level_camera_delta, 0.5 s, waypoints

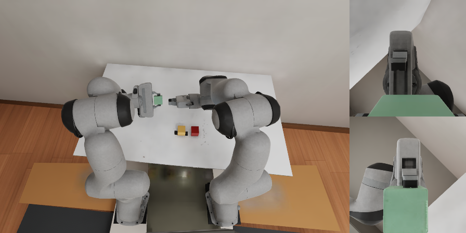R -16 897 607, -100 0 -3, -2 71 71, 78. L -83 891 617, 100 0 6, -4 -71 71, 47. Camera 1067, 1 87 49, 100 -1 0

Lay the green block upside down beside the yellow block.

R499493501500504501501 L499502495500508500454
